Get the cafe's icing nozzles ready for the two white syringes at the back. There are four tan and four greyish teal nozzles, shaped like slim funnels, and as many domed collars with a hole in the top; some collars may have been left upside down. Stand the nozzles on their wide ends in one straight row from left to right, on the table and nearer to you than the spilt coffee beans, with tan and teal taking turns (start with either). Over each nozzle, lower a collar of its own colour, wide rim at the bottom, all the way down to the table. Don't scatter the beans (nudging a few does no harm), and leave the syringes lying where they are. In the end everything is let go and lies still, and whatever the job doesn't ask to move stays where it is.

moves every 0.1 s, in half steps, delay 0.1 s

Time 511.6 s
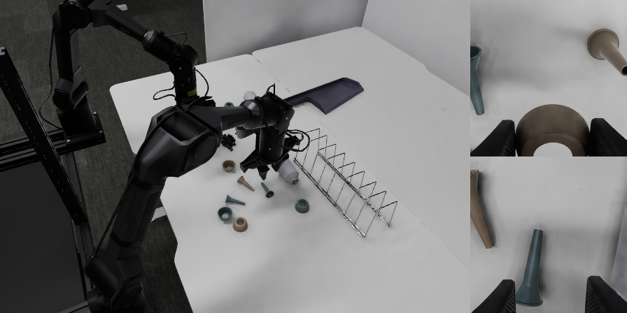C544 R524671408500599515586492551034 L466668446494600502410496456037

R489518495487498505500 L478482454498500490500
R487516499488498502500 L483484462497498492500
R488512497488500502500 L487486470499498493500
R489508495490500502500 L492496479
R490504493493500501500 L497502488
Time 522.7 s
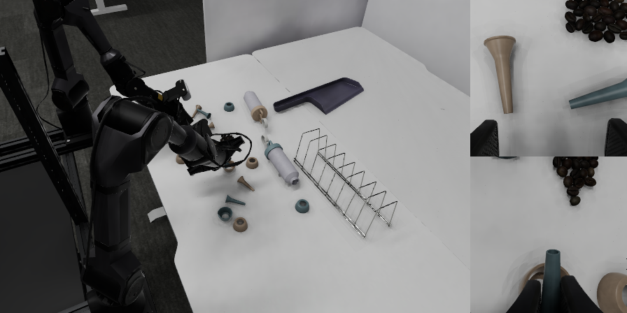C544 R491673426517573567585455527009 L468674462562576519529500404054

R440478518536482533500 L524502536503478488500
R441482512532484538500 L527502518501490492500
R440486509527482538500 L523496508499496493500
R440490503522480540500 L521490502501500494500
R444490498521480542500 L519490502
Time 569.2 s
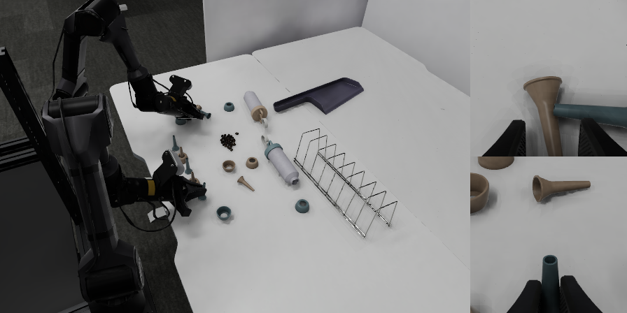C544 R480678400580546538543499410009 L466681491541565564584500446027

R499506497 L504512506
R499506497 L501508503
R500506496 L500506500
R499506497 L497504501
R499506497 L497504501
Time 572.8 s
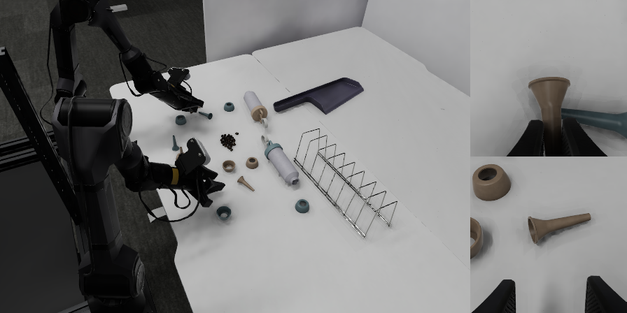C544 R491672403571558541545509411034 L467679490544576547585481451009

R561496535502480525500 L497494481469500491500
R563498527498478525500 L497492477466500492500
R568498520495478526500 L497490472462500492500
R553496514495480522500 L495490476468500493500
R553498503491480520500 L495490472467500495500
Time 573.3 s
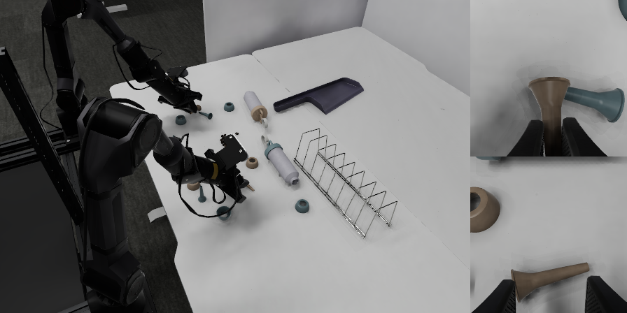C544 R507674407553571547551517416034 L467678487549583527584464461009

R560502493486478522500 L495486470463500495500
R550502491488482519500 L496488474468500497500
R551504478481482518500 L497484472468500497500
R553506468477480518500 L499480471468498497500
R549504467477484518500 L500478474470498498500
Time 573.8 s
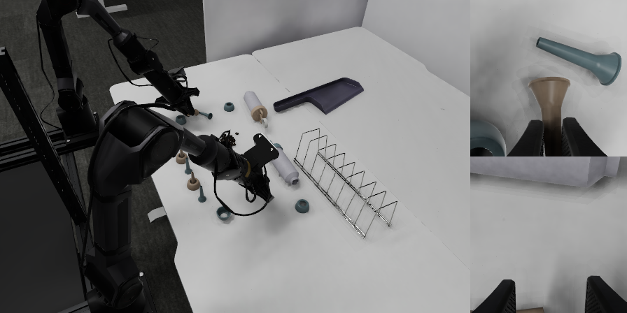C544 R519674404537580546559518421034 L465677482549587508585455472009

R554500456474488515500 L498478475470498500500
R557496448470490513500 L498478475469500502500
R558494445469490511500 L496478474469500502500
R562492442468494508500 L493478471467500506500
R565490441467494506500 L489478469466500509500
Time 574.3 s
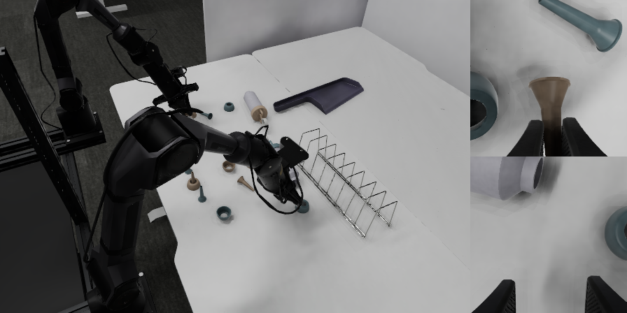C544 R531674395527590533564509424034 L463674478547588490587453485009

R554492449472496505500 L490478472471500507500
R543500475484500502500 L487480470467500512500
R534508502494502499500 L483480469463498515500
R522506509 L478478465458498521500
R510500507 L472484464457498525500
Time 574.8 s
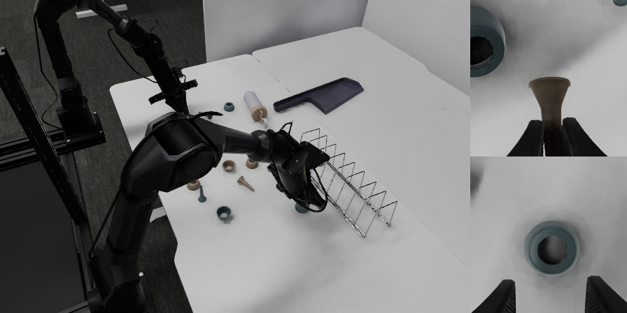C544 R541675389525594522566500425034 L461671473539587471591458498009

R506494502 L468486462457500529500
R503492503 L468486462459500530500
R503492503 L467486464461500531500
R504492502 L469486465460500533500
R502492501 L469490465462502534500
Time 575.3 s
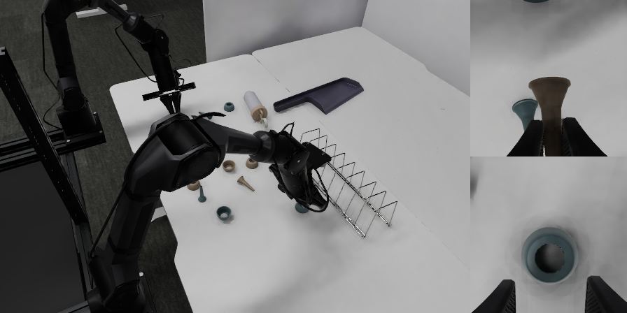C544 R542675390526594522565500424034 L455669467523582447597479509009

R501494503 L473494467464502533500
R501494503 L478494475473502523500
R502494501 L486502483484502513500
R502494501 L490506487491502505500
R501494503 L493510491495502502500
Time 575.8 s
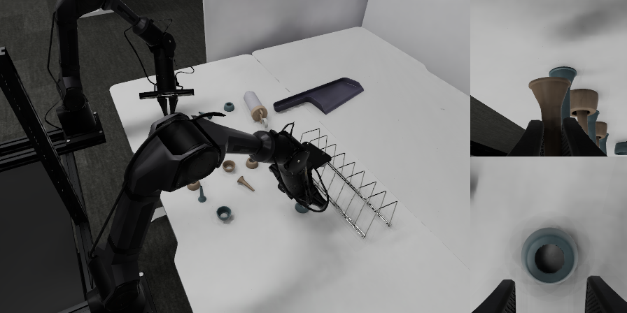C544 R542675390526594522565500424034 L451669462509574433599498511009

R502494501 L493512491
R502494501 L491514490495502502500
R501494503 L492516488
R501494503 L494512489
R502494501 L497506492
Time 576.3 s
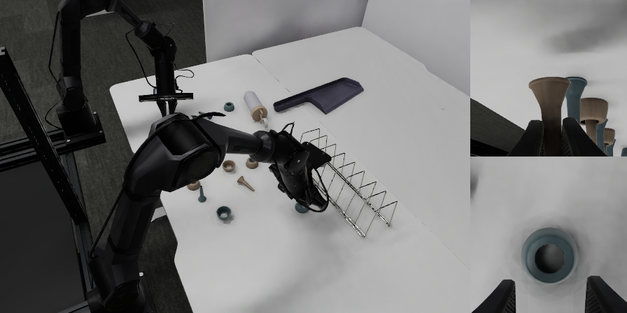C544 R542675390526594522565500424034 L449672462507573432600500510009

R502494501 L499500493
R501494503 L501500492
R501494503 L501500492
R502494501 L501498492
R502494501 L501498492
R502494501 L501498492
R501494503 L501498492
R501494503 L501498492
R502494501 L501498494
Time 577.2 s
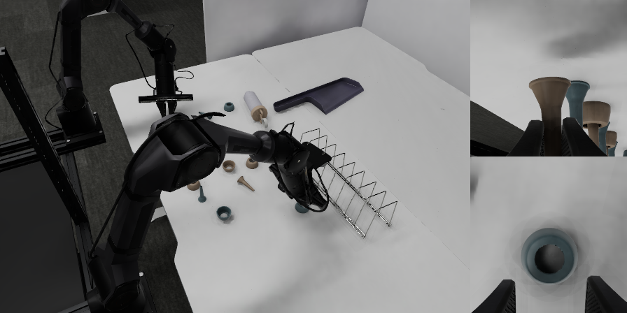C544 R542675390526594522565500424034 L449672462507573432600500510009

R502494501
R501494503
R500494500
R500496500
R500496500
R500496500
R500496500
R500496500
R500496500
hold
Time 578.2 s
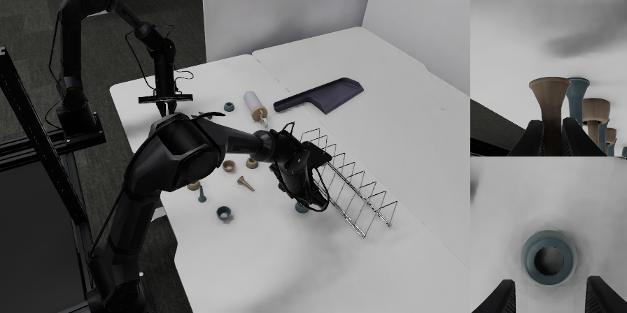C544 R542675390526594522565499424034 L449672461507572431599500510009

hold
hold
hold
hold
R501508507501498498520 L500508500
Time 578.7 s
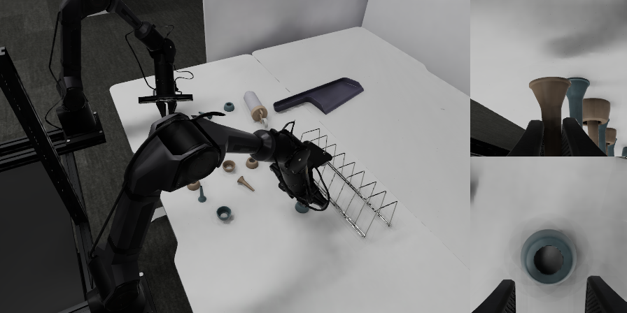C544 R542675390526594521565499424034 L449672461507572431599500510009

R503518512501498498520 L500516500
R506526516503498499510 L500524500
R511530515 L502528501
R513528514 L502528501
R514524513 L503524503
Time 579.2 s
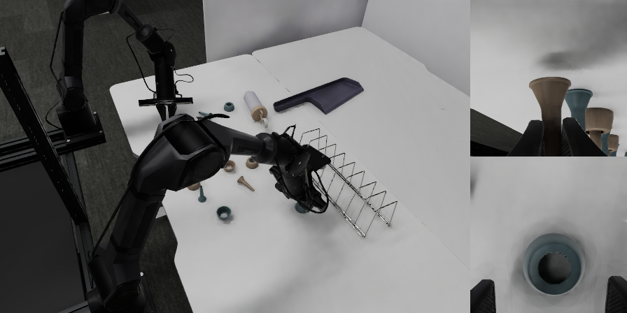C544 R542679391525595521566500425055 L449675461507572431600500510009

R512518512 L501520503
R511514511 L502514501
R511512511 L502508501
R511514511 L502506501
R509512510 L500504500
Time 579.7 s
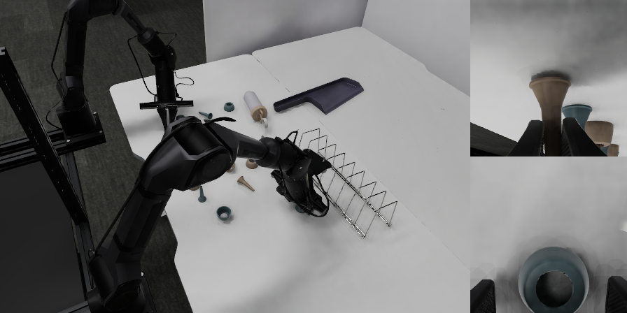C544 R544683392525595521566499425055 L449677461507572431599499510009

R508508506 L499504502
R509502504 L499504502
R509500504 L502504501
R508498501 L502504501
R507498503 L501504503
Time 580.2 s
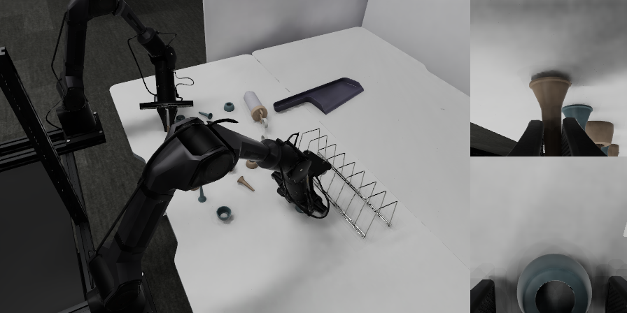C544 R544685392525595521566499425055 L449677461507572431599500510009

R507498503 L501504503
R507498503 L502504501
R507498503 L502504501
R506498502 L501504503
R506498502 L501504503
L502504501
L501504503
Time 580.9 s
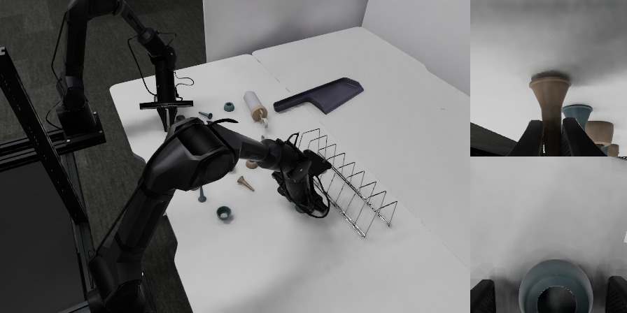C544 R545685393525594522566500425055 L449677461507572431599500510009

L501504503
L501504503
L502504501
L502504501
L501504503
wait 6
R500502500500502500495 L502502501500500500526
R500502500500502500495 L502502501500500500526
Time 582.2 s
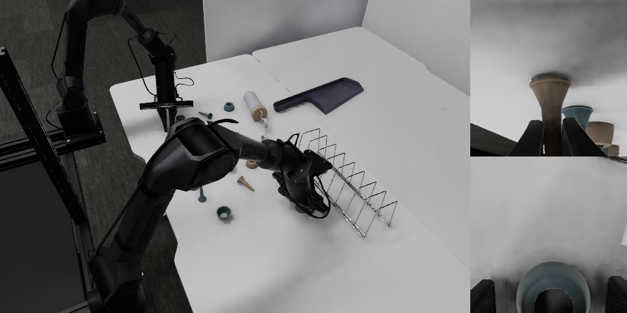C544 R545685393526594523566500425054 L449678461507572431599500510014

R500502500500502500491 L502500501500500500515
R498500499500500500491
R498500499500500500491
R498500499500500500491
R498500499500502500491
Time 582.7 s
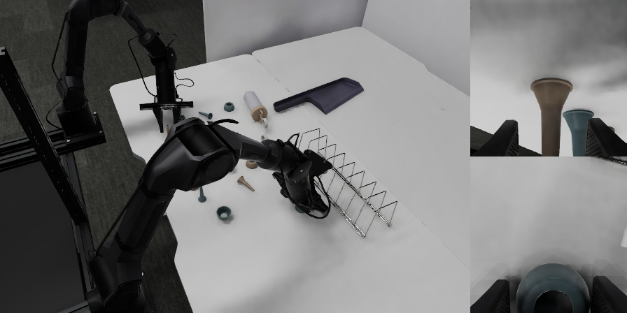C544 R545685393526594523566500425038 L449678461507572431599500510034

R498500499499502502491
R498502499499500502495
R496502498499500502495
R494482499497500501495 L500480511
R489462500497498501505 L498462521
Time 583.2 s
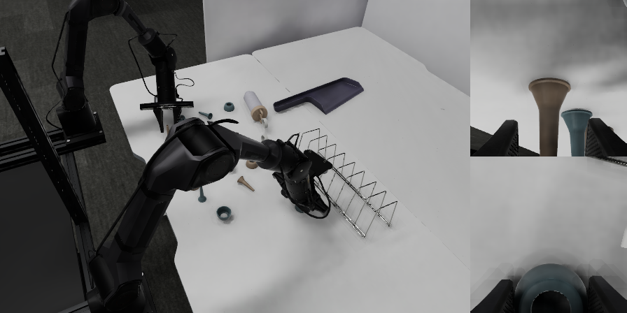C544 R545685393526594523566500425036 L449678461507572431599500510034

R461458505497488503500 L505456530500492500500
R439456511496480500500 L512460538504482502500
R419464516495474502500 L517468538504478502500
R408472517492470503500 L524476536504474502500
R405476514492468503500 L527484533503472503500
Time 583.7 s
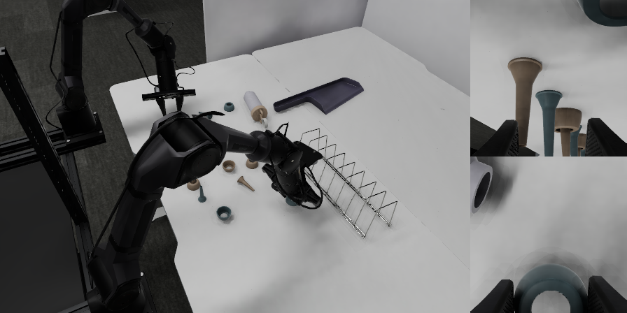C544 R537678395524594523573499431036 L453672467514573433598499520034

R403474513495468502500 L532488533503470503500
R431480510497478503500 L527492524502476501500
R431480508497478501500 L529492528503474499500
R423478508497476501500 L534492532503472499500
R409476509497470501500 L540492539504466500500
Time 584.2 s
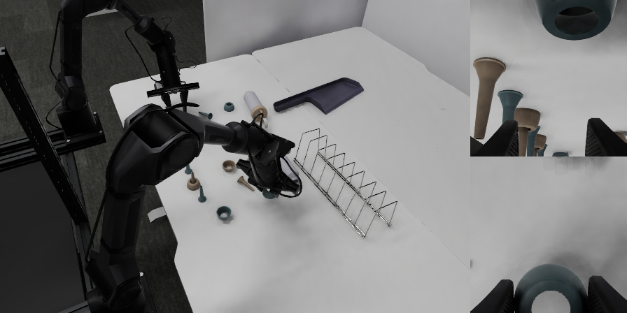C544 R522675397519595525584498445036 L457671473523574437594501535034

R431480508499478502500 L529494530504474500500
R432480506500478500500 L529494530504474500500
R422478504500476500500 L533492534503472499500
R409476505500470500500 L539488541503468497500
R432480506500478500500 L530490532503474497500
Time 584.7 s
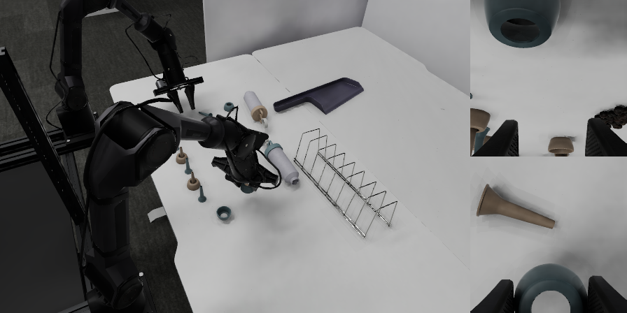C544 R508671399514595527592498460036 L464670478534575443586500551034

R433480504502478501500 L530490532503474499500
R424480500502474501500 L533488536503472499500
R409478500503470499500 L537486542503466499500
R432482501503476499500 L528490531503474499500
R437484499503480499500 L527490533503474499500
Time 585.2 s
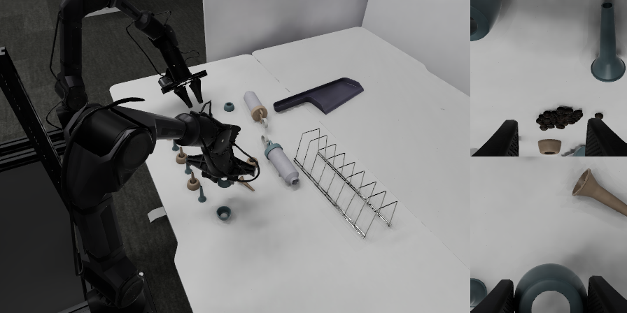C544 R495668400510595531597498475036 L469669484543576451576499565034

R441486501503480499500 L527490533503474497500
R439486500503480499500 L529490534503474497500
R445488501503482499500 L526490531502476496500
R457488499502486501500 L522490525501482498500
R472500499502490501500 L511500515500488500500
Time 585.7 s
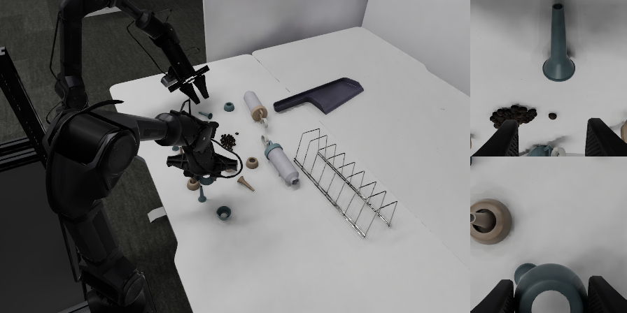C544 R483665401506594533599498489036 L474668489551576459565498576034

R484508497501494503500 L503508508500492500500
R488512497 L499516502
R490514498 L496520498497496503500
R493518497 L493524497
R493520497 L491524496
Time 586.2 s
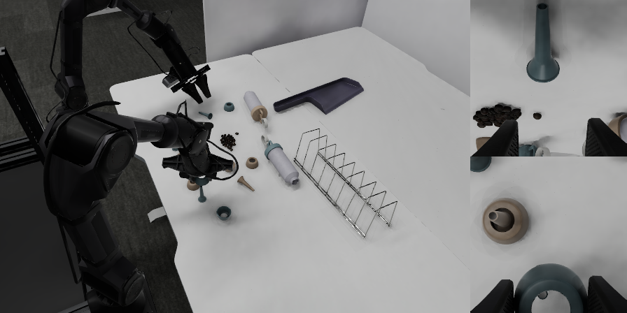C544 R480666401504594535600498492036 L476669490553576461561498579034

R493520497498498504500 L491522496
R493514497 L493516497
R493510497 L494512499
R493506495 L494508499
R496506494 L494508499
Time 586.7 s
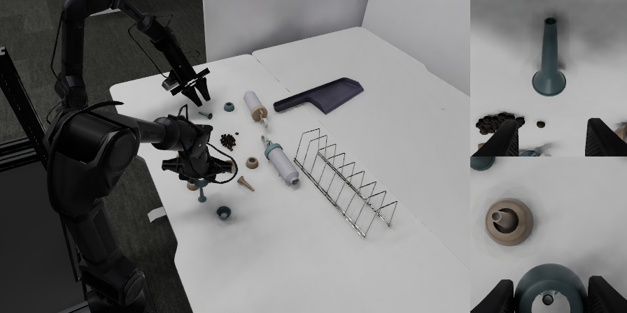C544 R480668401503593535600499493036 L475672490552576460561499579034

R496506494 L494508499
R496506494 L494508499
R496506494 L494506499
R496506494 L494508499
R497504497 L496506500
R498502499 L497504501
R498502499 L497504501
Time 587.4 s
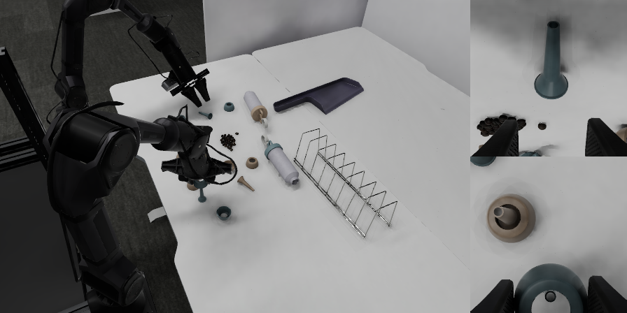C544 R479669400503594535600500493036 L475672490552576461561499579034

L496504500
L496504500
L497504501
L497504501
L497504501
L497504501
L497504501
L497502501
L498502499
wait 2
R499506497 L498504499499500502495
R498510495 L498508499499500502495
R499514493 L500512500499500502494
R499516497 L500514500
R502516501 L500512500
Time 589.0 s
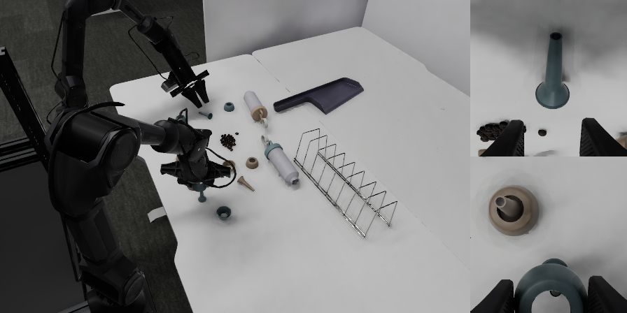C544 R478671399502594534600501493036 L474674490551576460561500579027

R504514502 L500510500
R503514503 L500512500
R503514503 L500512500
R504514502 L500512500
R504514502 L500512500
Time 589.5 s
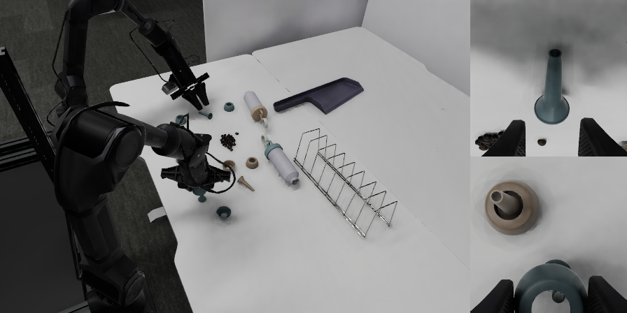C544 R478674399502594534600501493036 L474676490551576460561500579027

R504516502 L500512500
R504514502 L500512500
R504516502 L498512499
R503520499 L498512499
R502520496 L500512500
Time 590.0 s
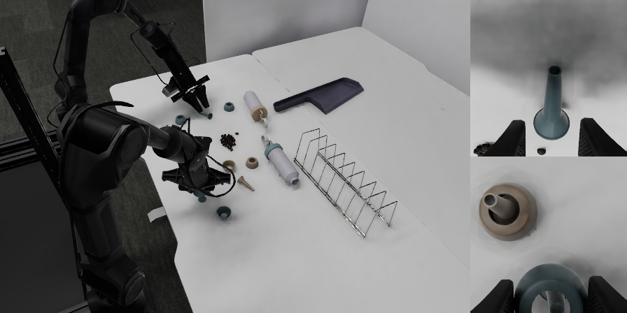C544 R478677400502594535600500493036 L474679490551576460561500579027

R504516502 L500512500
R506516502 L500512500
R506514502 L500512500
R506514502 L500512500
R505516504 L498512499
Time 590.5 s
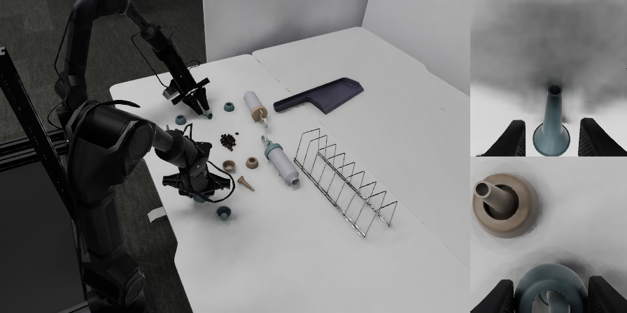C544 R478681399502594534600501493036 L474681490551576460561500579027

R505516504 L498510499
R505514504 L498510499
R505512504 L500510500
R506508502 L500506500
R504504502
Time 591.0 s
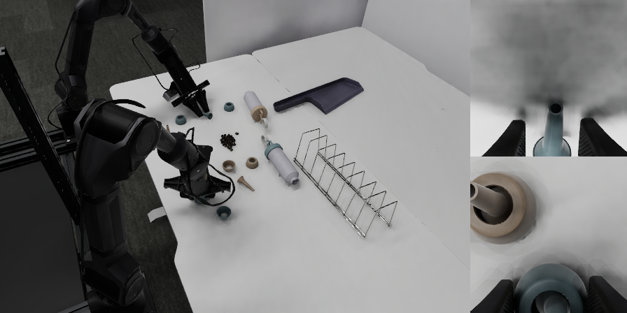C544 R478684400502594534600501493036 L474683490551576460561500579027

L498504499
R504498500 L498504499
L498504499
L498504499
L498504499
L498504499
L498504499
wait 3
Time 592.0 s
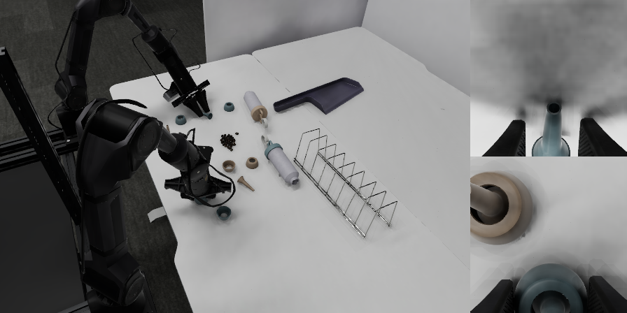C544 R479684400502594534600500493036 L475683490552576460561500579027

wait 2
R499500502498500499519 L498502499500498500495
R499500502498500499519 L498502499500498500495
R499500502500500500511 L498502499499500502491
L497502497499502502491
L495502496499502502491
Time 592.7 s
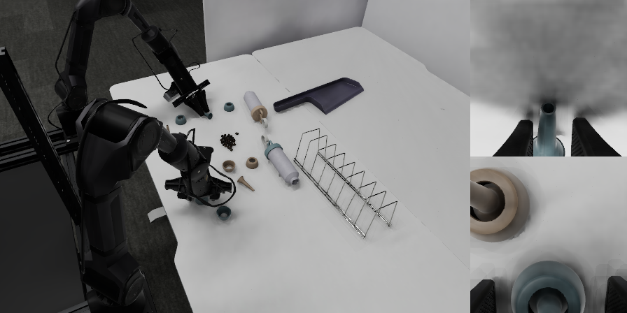C544 R479685400502594534600500493054 L475683490553576461560499580019

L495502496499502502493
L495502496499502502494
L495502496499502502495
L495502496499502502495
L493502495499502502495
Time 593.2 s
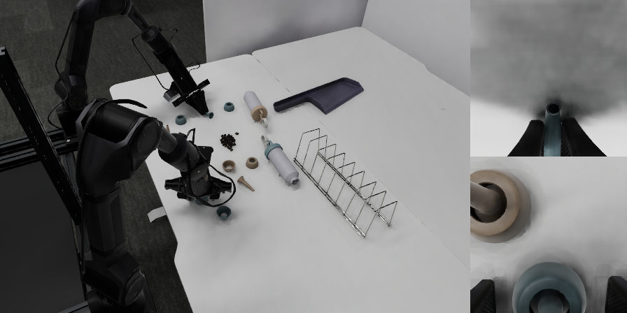C544 R479684400502594534600500494054 L475683491553576462559499580009

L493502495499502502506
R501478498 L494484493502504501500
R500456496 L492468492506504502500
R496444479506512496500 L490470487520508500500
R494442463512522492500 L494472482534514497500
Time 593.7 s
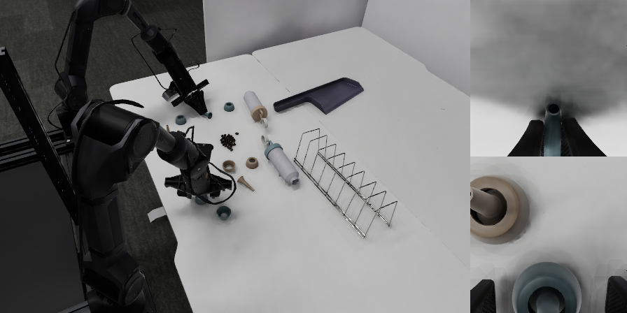C544 R479682400503594535600499493055 L474683490552576462559500580009

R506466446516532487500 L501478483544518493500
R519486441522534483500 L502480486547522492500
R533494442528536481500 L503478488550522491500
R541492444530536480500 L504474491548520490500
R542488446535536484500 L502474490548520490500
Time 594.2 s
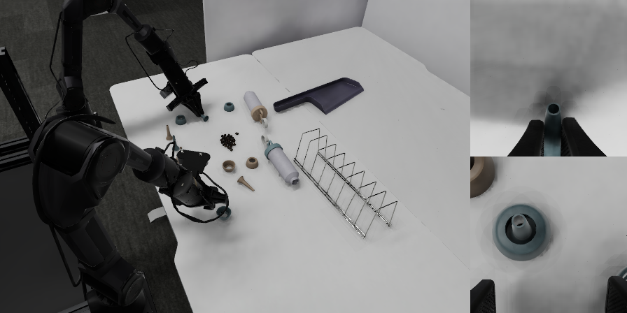C544 R481677388520588543596492471055 L471682487548585479569478569009

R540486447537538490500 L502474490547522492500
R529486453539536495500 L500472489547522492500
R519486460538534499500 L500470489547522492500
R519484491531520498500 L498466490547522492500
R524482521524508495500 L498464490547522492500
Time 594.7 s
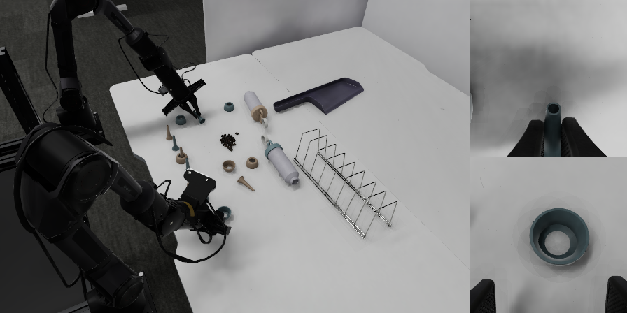C544 R488676377538575554584497446055 L469680484548588499578458547009

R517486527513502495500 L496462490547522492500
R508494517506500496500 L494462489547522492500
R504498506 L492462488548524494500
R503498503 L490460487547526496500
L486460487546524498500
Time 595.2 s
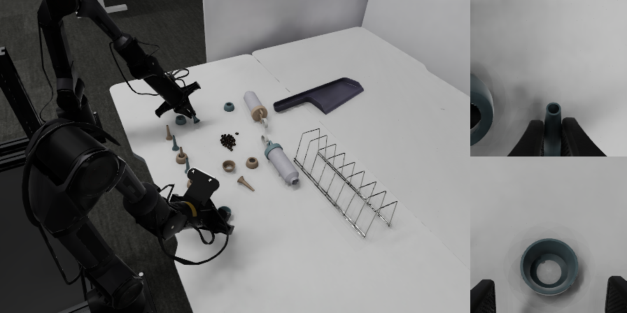C544 R491674380541570558582499443055 L465677481550585519583447519009

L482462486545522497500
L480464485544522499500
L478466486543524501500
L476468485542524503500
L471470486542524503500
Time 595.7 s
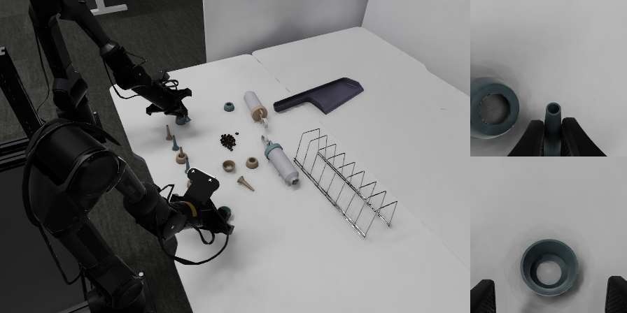C544 R491674380541570559582499443055 L459673478551578535586450487009

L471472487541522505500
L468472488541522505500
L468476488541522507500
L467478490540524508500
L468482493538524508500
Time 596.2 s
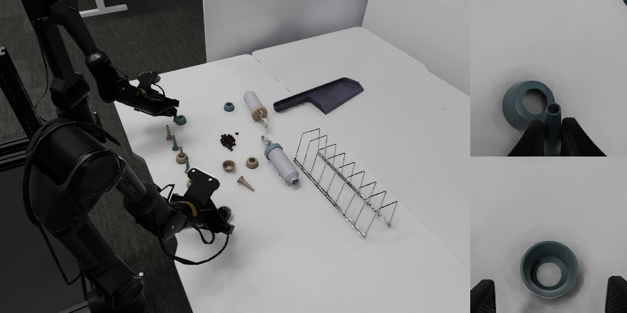C544 R491674380541570559582499443055 L452671476552571548585463462009

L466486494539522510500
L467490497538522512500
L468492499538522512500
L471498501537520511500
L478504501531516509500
